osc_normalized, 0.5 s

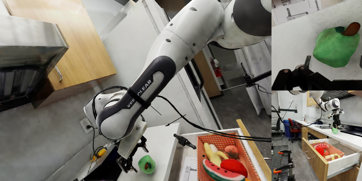R 738 168 52, 1 -24 -97, 21 95 -23, 83. Camera 361 455 378, 63 -77 -8, -72 -54 -44

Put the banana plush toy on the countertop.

[-0.459, -0.428, 0.119, -0.014, -0.013, -0.403, -0.03]
